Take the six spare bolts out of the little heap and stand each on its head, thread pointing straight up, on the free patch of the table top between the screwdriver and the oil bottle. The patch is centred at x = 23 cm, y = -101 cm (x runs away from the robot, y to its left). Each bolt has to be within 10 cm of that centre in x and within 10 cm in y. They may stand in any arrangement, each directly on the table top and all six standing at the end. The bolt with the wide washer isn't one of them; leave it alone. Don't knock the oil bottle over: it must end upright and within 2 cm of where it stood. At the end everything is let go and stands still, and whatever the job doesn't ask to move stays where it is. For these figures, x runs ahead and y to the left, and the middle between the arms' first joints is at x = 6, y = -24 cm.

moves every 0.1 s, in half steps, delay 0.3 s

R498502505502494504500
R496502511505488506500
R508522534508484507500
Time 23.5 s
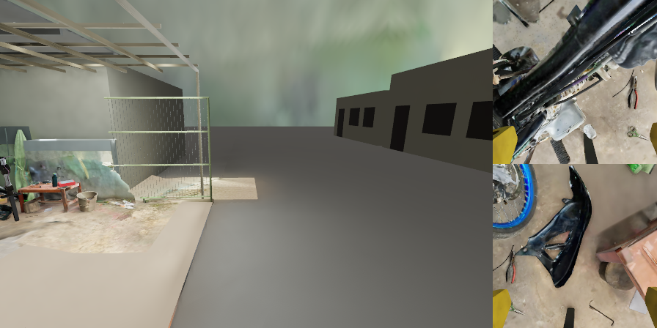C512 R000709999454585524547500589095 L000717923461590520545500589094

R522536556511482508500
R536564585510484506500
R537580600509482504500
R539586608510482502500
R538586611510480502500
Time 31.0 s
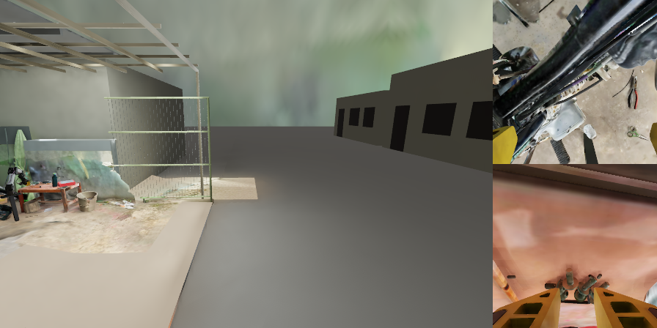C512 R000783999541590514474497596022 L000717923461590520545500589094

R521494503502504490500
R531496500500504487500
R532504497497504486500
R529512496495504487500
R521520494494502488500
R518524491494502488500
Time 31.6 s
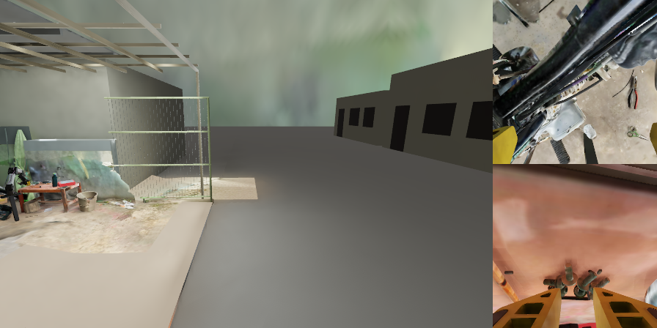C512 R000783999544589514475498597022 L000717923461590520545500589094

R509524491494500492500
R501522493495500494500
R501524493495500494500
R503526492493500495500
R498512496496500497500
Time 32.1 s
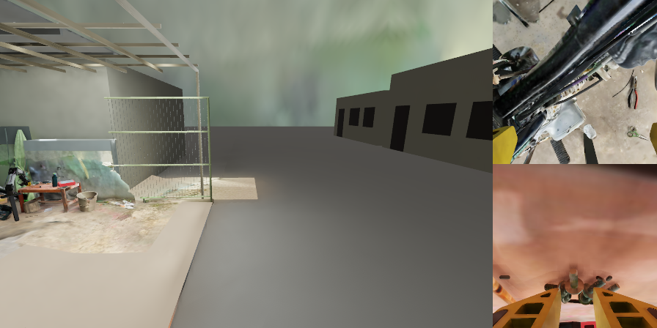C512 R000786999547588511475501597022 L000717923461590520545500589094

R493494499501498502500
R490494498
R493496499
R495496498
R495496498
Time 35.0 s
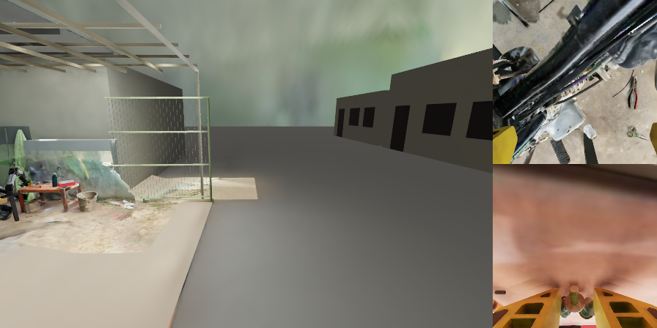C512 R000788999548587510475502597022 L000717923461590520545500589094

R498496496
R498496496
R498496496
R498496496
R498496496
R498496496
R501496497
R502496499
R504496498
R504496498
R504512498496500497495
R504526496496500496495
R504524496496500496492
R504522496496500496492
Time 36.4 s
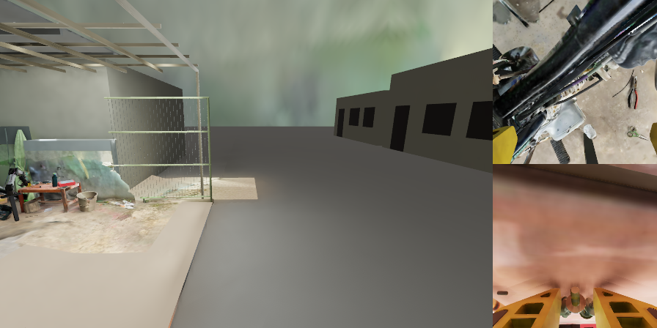C512 R000788999548587511474502597019 L000717923461590520545500589094

R502510499499500498493
R499496503500500500494
R501498502500500500495
R501498502500500500495
R501498502500500500506
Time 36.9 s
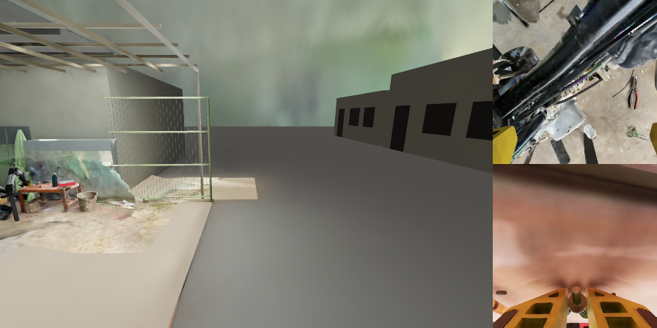C512 R000788999549587511474502596013 L000717923461590520545500589094

hold
R502496504502500499514
R504492507504500498509
R500460513512500501500
R495426521520500508500
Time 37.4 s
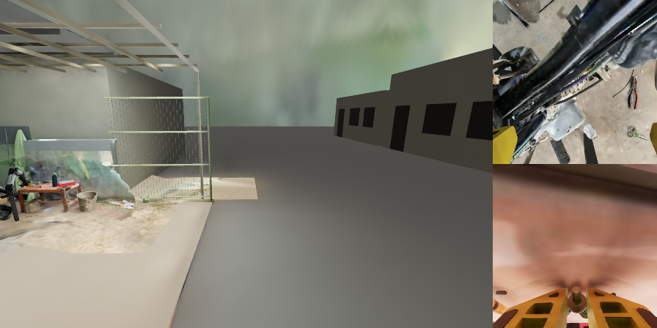C512 R000788999549587511474502596017 L000717923461590520545500589094

R492418520520502512500
R489418519519502515500
R494446510512504514500
R496474502504506512500
R497486499499506512500
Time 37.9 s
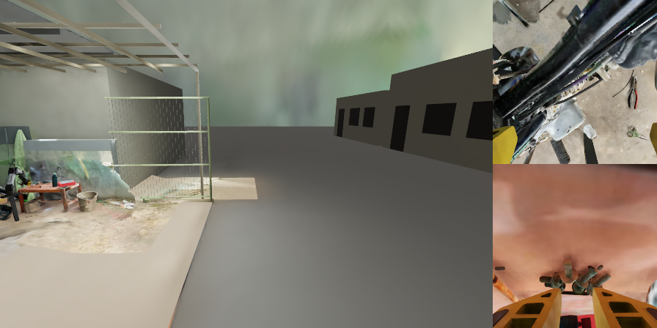C512 R000780999547587518474495596022 L000717923461590520545500589094

R497486499499506512500
R500514496495504507500
R504542491489504501500
R502532495492502502500
R496522496495500503500
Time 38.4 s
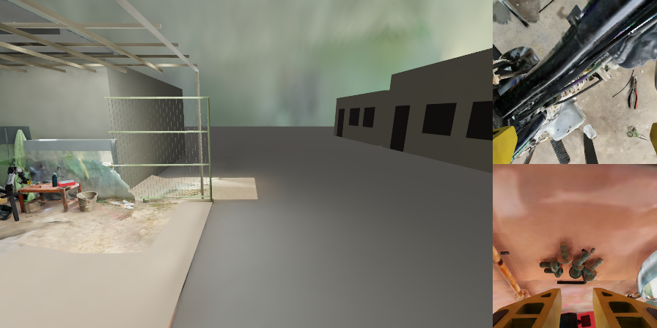C512 R000779999544588517474494597022 L000717923461590520545500589094

R496514497
R496512497
R499512498
R499512498
R500512500
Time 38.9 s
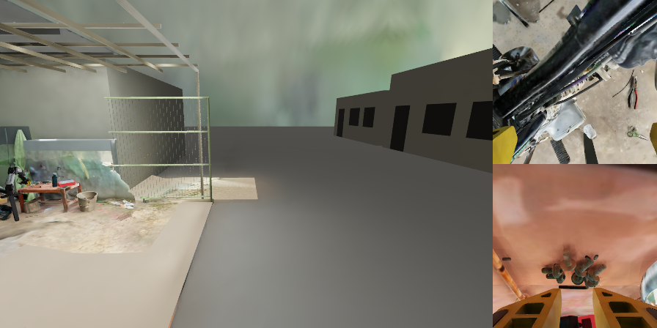C512 R000780999544588516474496597022 L000717923461590520545500589094

R500512500
R500512500
R499512498
R499512498
R499512498
R500512500
R500512500
R499510498
R499510498
R499510498
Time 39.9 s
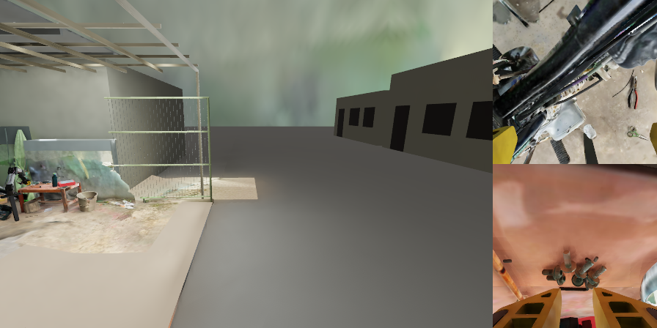C512 R000780999543589516475496597022 L000717923461590520545500589094

R502510499
R502510499
R502510499
R501510497
R500520500496500500500
R500528500495500498500
R502538499492500497500
R502540499492500497500
R505540497491502496500
R507536496493502495500
R507534496493502495500
R508532494493500495500
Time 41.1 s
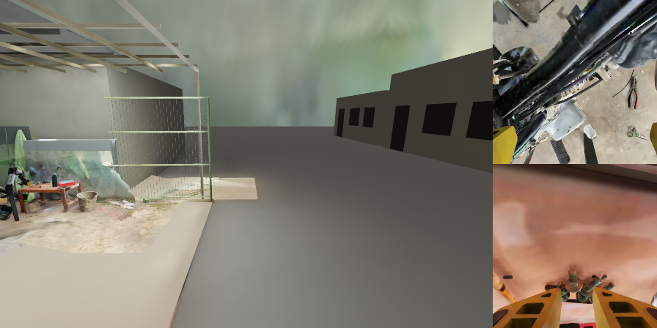C512 R000786999545589512475500597022 L000717923461590520545500589094

R502510499497500499500
R498498501501500502500
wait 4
R503514496497500499495
R503528492494500496495
R504528489492500497492
R504526491492500497492
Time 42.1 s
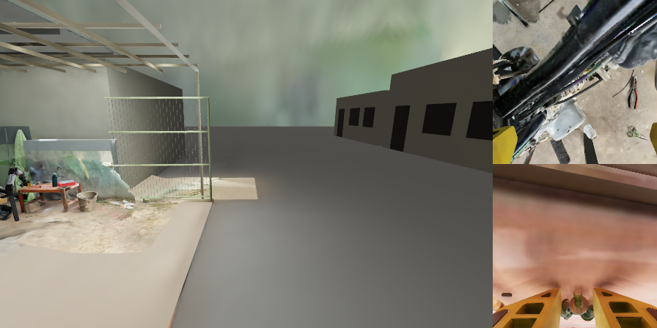C512 R000788999546588510474502597018 L000717923461590520545500589094

R502512495495500498494
R499500498498500501495
R498500496498500501495
R499502498498500501495
R499502498498500501495
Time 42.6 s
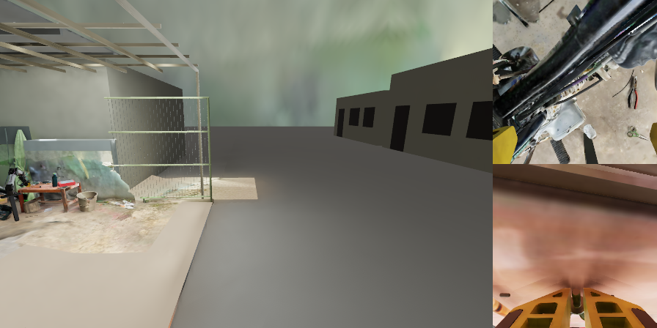C512 R000788999546588510474502597006 L000717923461590520545500589094

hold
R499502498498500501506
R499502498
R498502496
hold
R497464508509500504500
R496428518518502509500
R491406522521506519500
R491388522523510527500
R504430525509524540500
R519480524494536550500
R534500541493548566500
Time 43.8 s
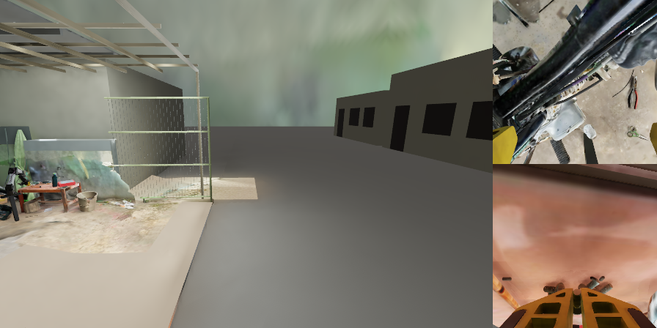C512 R000781999540590515475495597005 L000717923461590520545500589094

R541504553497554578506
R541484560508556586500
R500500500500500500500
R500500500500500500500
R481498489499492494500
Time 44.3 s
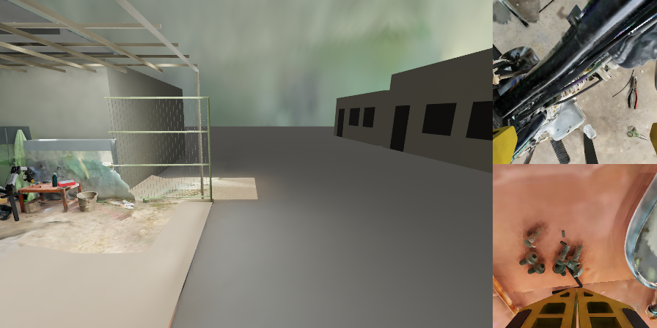C512 R000776999507599509509491599000 L000717923461590520545500589094

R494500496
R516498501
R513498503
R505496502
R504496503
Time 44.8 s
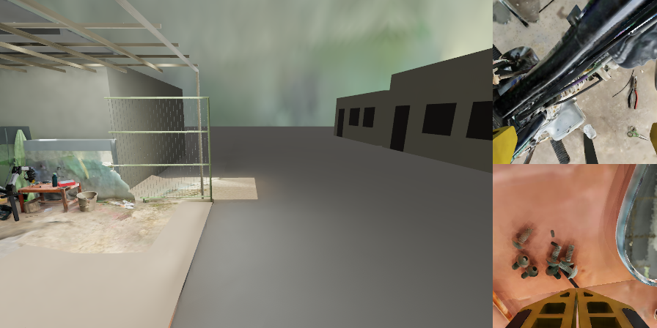C512 R000776999507599508508491599000 L000717923461590520545500589094

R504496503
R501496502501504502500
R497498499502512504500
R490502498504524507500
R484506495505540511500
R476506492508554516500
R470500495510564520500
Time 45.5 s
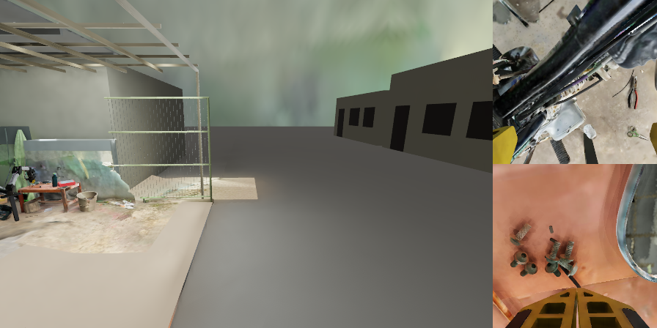C512 R000777999507599508512492599000 L000717923461590520545500589094

R462490497514570522500
R453484501517574525500
R453484499515574526500
R456484502513570525500
R462484504512564523500
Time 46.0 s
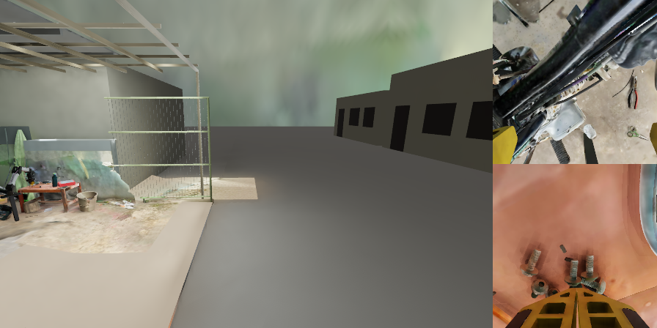C512 R000783999502600505547495588000 L000717923461590520545500589094

R467482506512554519500
R473478509512540514500
R478474514513526512500
R483472515512514510500
R488472513510508506500
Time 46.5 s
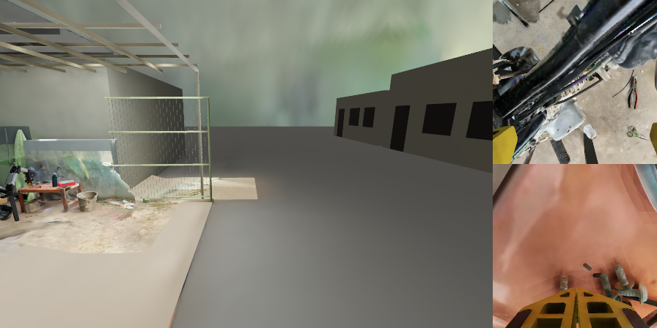C512 R000785999495600507576499565000 L000717923461590520545500589094

R488472513509504504500
R490472512509504504500
R491472513511502504500
R490472512511502504500
R491472513511502504500
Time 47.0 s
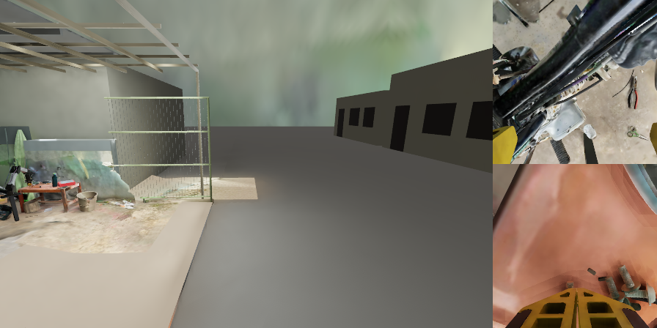C512 R000785999493599508579500562000 L000717923461590520545500589094

R490472512509502504500
R490474512509502504500
R490474512509502504500
R492474511509502504500
R492474511511502504500
R492474511511502504500
R486486512508502503515
R480496513508502503515
R480502513506502504510
R481508512
R490514507500502500500
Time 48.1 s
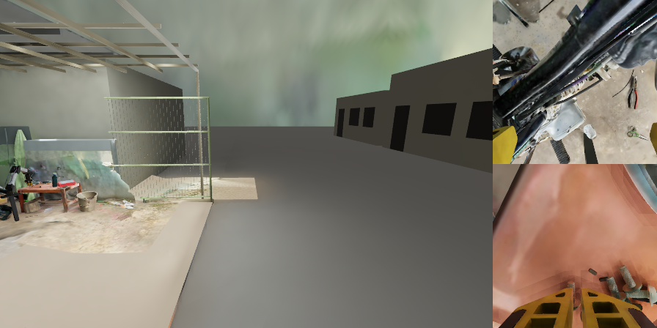C512 R000785999493599508579501561014 L000717923461590520545500589094

R496522502
R497528499495500498500
R499528498
R500520500
R501506502
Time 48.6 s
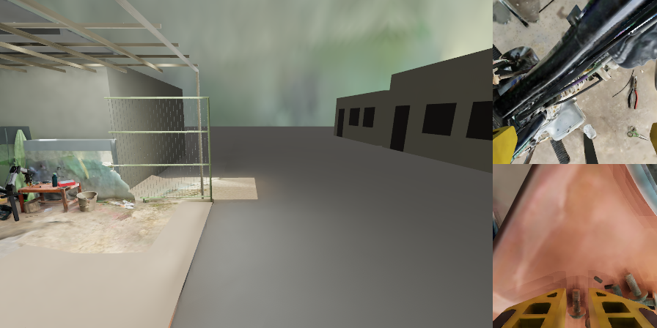C512 R000786999493599509579501561015 L000717923461590520545500589094

R502504504
R499504503
R499504503
R499504503
R499502503
R499504503
R499504503
R499504503
R499504503
R499504503
R499502503
R499502503
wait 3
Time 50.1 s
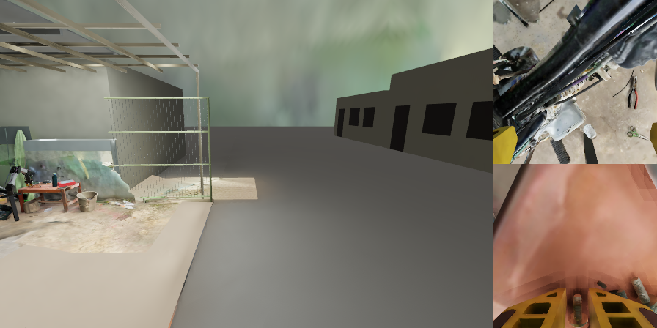C512 R000788999493600507579501561015 L000717923461590520545500589094

R498500501500500500495
R499500498500500500495
R500498500500500500494
R500498500500500500495
R502500499500500500495
R501504497500500500495
hold
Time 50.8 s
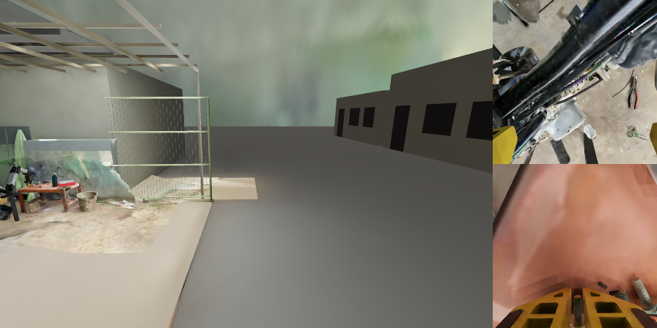C512 R000788999493600507579501561005 L000717923461590520545500589094

hold
R501502497500500500506
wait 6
R501504497
R501504497
R501504497
R501504497
R496448509513498504500
R488394522529498508500
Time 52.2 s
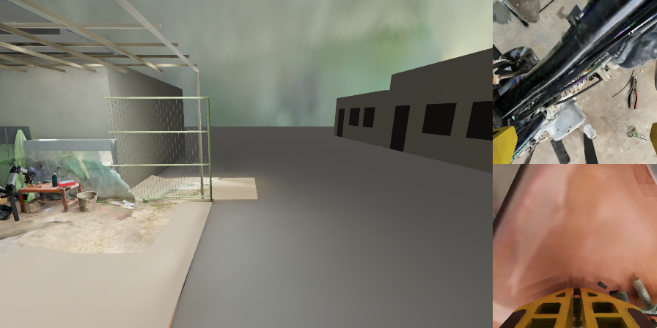C512 R000788999493599507579501561005 L000717923461590520545500589094

R487384522530486510500
R484382526530474510500
R488436513517442503500
R492488502504414496500
R492500497503388492500
R490498494504372491500
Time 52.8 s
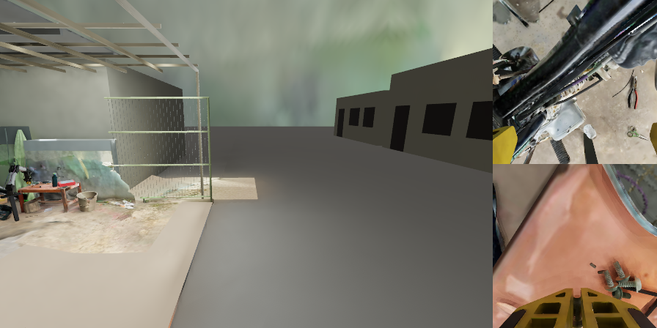C512 R000777999489598516573497569005 L000717923461590520545500589094

R494504492501382493500
R498508492499396494500
R499514498496432497500
R501520497495460498500
R503520496493482499500
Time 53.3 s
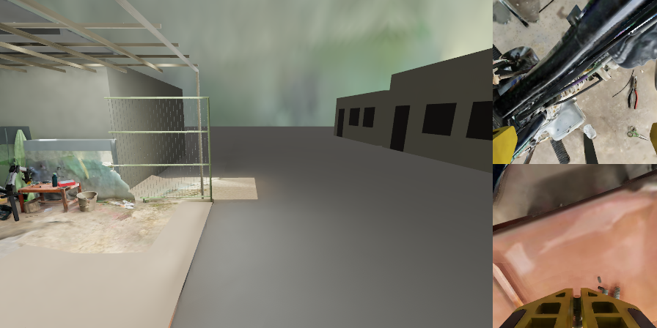C512 R000779999486599507514495599005 L000717923461590520545500589094

R502518499493492499500
R501518497491496500500
R503520496491498500500
R504516500492498497500
R506512504496500496500
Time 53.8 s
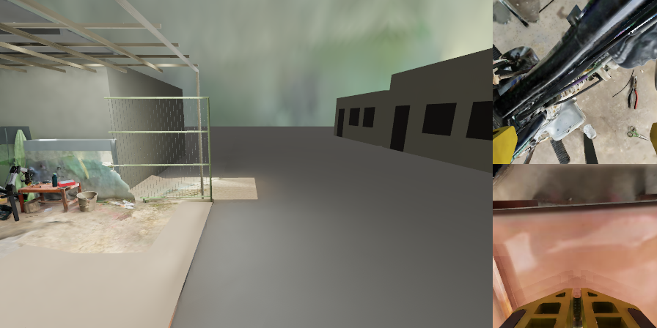C512 R000785999487599501499499600005 L000717923461590520545500589094

R504504504
R504500504
R504500504
R504500504
R504500504
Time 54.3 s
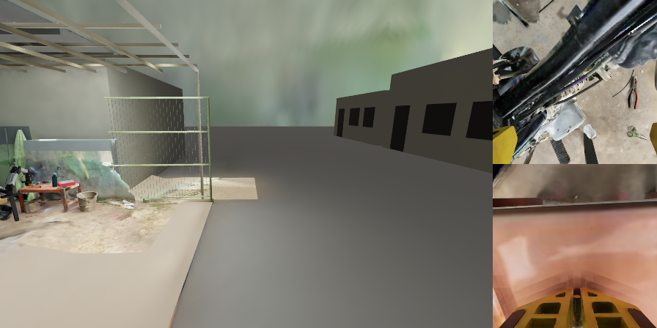C512 R000788999488599498499502600005 L000717923461590520545500589094

R504500504
R504500504
R504500503
hold
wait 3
R498482501504500503517
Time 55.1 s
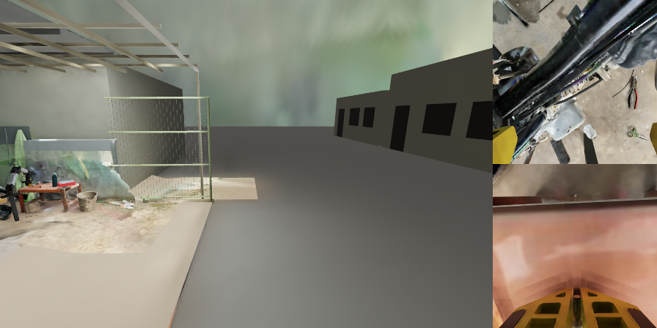C512 R000788999489599498499502600005 L000717923461590520545500589094

R493464504509500504517
R492432511519500506511
R491402518526500507500
R499394516526502498500
R506400512523504488500
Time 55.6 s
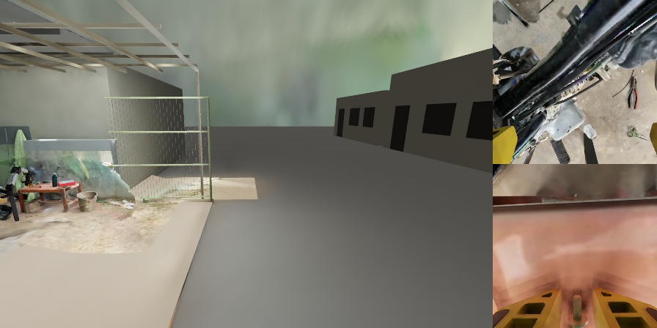C512 R000787999489599499499501600021 L000717923461590520545500589094

R522448495508508458500
R533488481495512433500
R525494478493510416500
R521502476492508405500
R513498482494506422500
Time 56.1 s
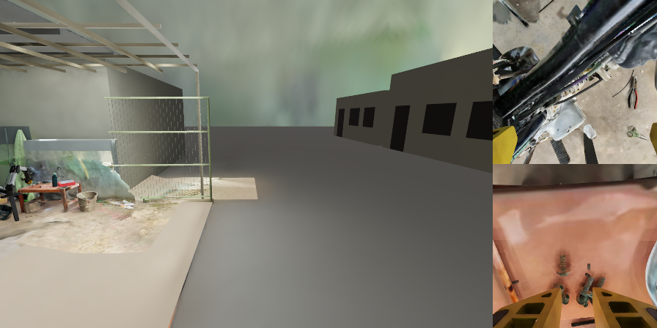C512 R000776999508599508500492600021 L000717923461590520545500589094

R508490489500504442500
R510494493500504464500
R509506491497504481500
R510508493496504493500
R506506495497504499500
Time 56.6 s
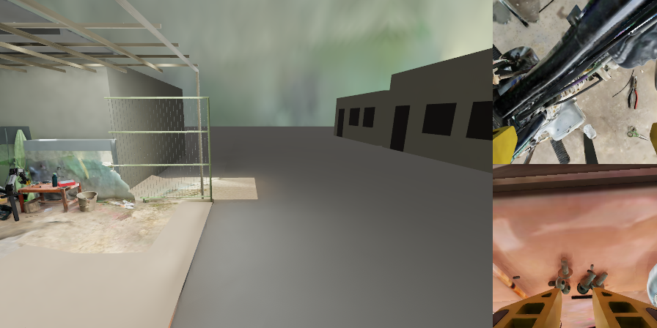C512 R000780999543590506497495600021 L000717923461590520545500589094

R504498498
R504496498
R503496496
R503496496
R503496496
R503496496
R503496496
R503496496
R503496496
R503496496
R501496497
R501498497
R500498496
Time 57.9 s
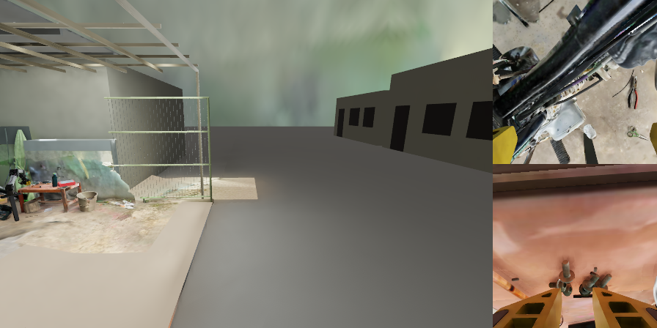C512 R000782999545589504498497600021 L000717923461590520545500589094

R502506490496500500500
R503516483490502498500
R503524483489502496500
R503528483489500496500
R503530487489500496500
R500528491492498497500
R502528490491498496500
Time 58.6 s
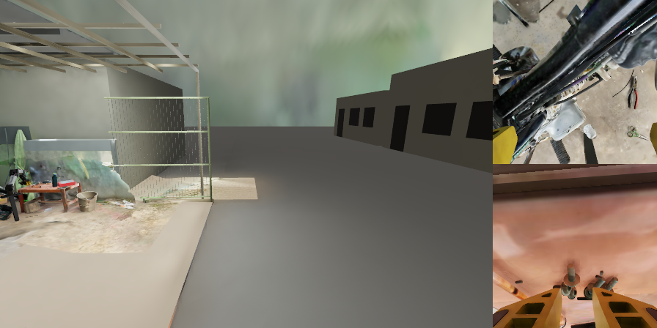C512 R000785999546589500499500600021 L000717923461590520545500589094

R502528490493498495500
R501512497497498499500
R499498503501500502500
hold
hold
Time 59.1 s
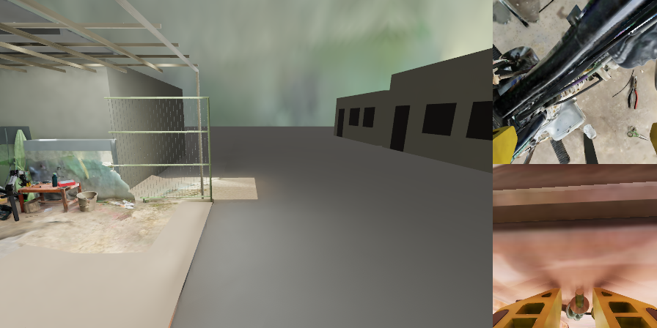C512 R000788999548588498499503600021 L000717923461590520545500589094

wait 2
R500502500500500500495
R501506497497500499495
R501506497497500499492
R501504497499500498492
R499502498500500500494
R499502498500500500495
R499502498500500500495
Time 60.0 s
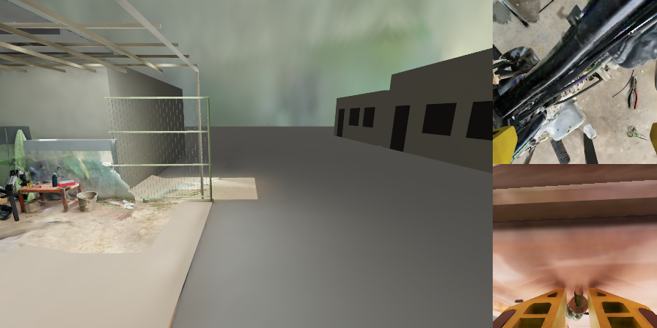C512 R000788999548588498499503600009 L000717923461590520545500589094

R499502498500500500495
hold
hold
R501502497499500498506
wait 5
R494458505510500506500
R488414515520500512500
R482396522524502521500
R478384531530504532500
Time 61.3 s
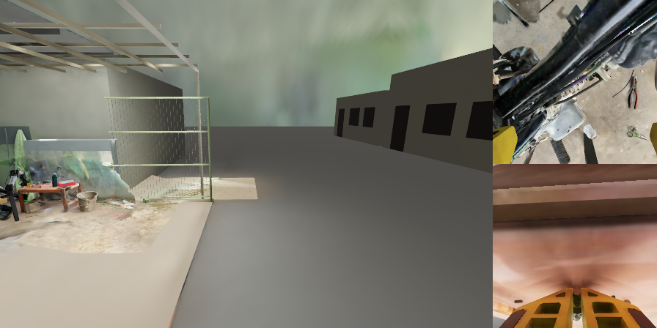C512 R000788999548588498500503600005 L000717923461590520545500589094

R490406541527514549500
R503436550522522561500
R525458563522534574500
R534466575526540583500
R536456580534540586500
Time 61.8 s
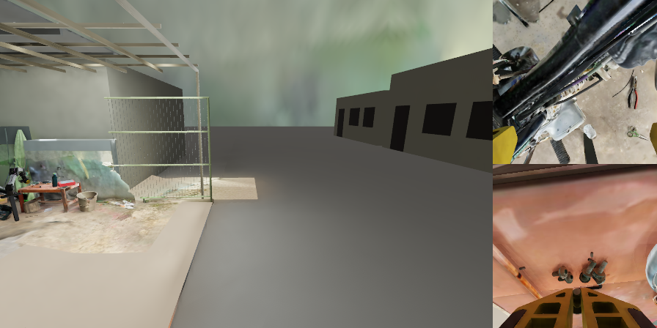C512 R000775999531595505507492599005 L000717923461590520545500589094

R533440591544540587500
R528428596555540586500
R530424599562540583500
R537418600569538579500
R542410604575538576500
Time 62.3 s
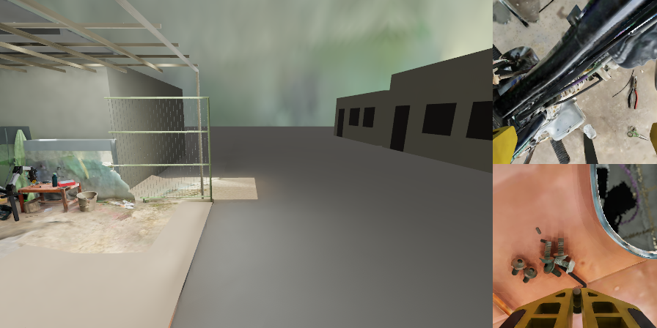C512 R000775999489599513542493590005 L000717923461590520545500589094

R547398606584538572500
R553386605590538567500
R557376599598538560500
R562364596604540555500
R565390584600542548500
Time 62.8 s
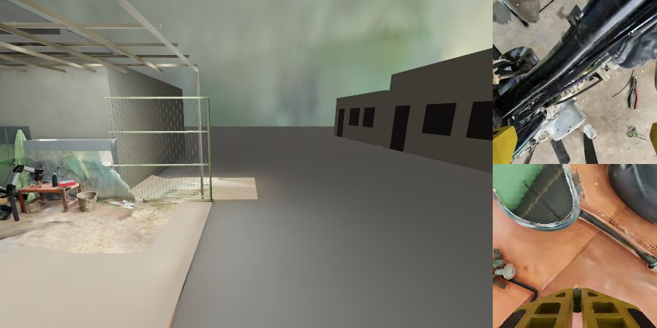C512 R000774999462579547572495569005 L000717923461590520545500589094

R571412574596544543500
R566456559581542535500
R565506543564542528500
R545526527541530519500
R528510520527520509500
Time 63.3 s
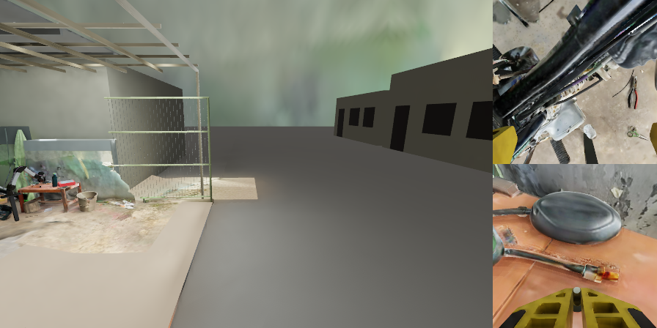C512 R000773999465542584591495541005 L000717923461590520545500589094

R516472523525510501500
R511472521519504497500
R507490514514502497500
R505500511510502497500
R505496513506502499500
